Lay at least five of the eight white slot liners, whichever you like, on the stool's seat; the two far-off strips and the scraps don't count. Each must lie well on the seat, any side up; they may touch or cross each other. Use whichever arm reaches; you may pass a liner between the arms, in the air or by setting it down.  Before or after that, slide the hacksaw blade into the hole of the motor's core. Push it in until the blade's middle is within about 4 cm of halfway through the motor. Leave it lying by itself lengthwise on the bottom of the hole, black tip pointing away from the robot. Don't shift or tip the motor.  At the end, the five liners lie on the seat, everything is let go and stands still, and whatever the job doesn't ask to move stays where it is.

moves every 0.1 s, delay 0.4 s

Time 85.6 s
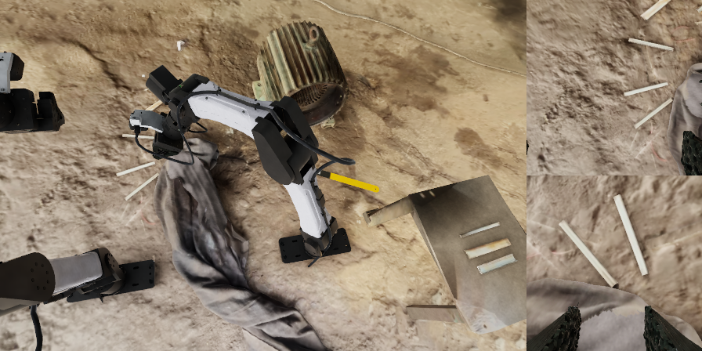C564 R440669346445581480487515598042 L399615330492589544598500518094

R472532496504488506500
R478525497503491505500
R481523497503492504500
R484523496502493503500
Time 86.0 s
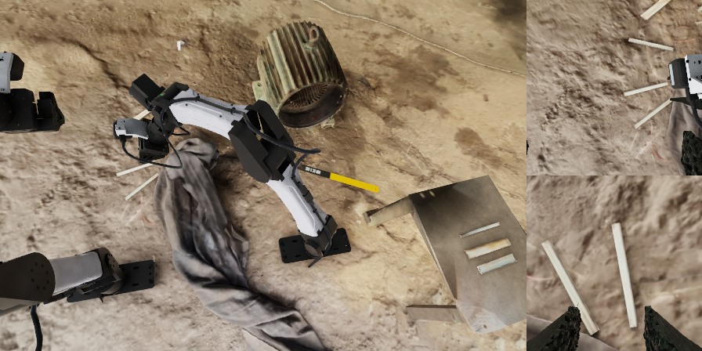C564 R428676346443579477472508596042 L399615330492589544598500518094

R484524496502493503500
R486526495501494502500
R488526494501494502500
R488525495501495502500
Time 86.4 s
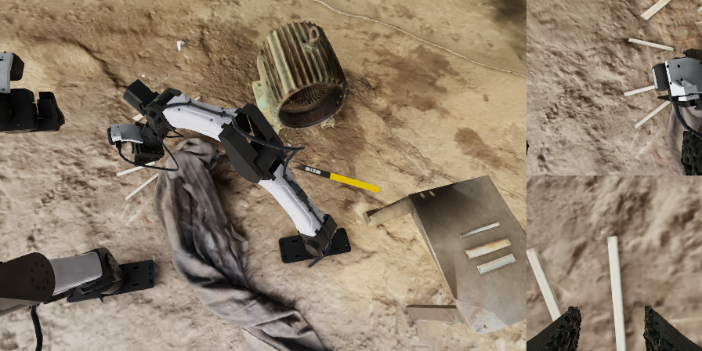C564 R423680346442578476465503594042 L399615330492589544598500518094

R488524495501495502500
R488523495500495502500
R490521495500496502500
R492520495500497501500
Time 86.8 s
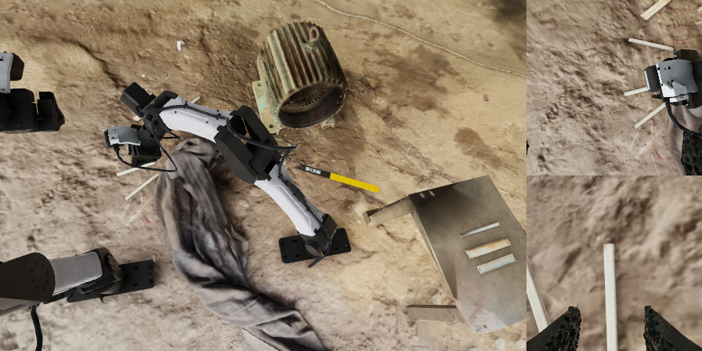C564 R421683346442577475462501592042 L399615330492589544598500518094

R494518495500497501500
R495519495
R495519495
R495519495
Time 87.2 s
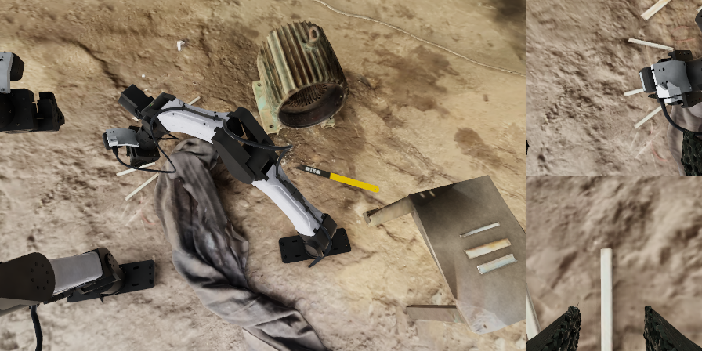C564 R419684346441577475460499592042 L399615330492589544598500518094

R497518495
R498512497
R499504499
hold
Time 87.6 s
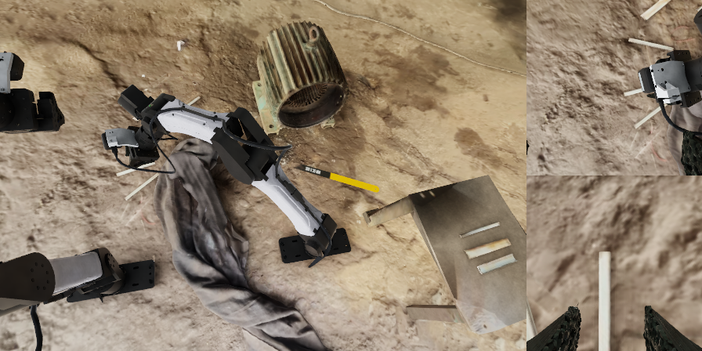C564 R418684346441576475459498591042 L399615330492589544598500518094

hold
hold
hold
hold
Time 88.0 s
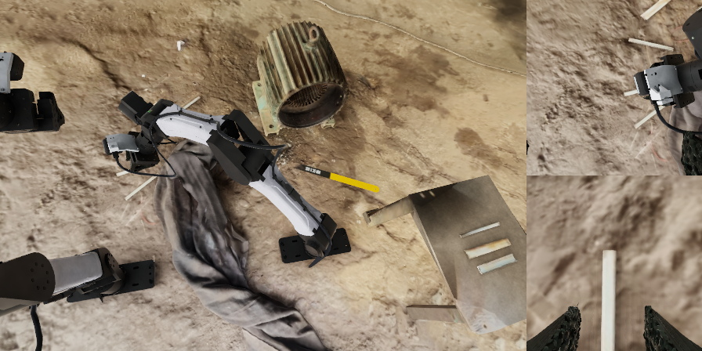C564 R417689344441577473457499590042 L399615330492589544598500518094

R504503500
R506506500
R508509499499499499500
R508507499
R505504500
R504507499
R504510499
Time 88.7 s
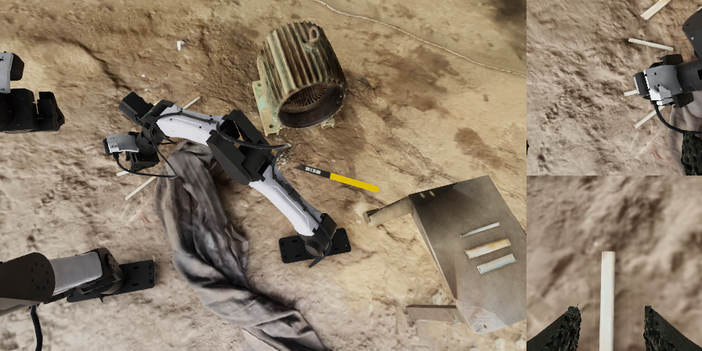C564 R417690344441576473457499590042 L399615330492589544598500518094

R505513499
R506514499
R506513499
R506511499
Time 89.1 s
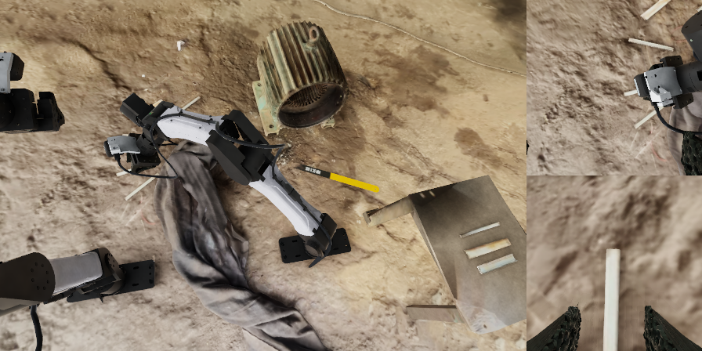C564 R417690344441576473456498590042 L399615330492589544598500518094

R506511499
R507511499
R507511499
R506510499
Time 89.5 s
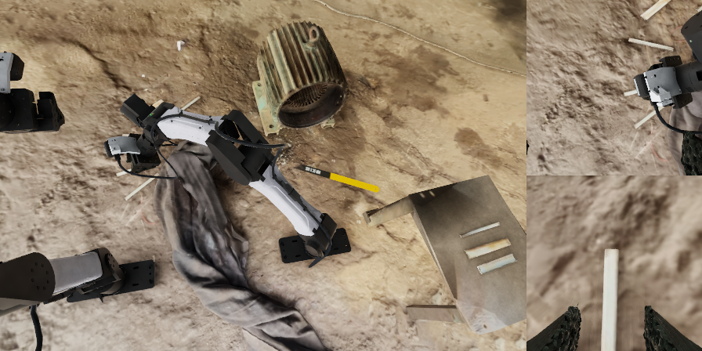C564 R417691344440576473456497590042 L399615330492589544598500518094

R504507500
R503504500
R503504500
R503504501
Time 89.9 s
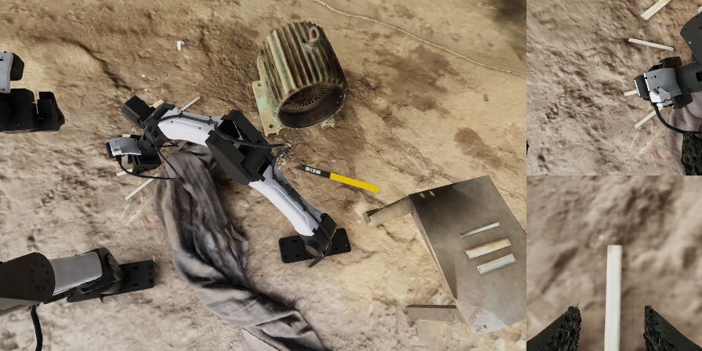C564 R418692343441576472456498590042 L399615330492589544598500518094

R503504501
R503504501
R503504501
R503504501
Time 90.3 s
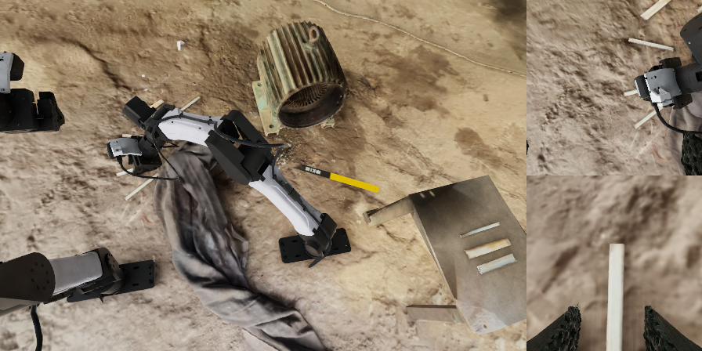C564 R418692343441575472456499590042 L399615330492589544598500518094

R503504501
R503504501
R503504500
R503504500
R503504500
R503504501
R503504501500501499460
R502504500500501499460
R503504501501501498480
R502503502502501498493
R502503502502501498493
R502503502502501498493
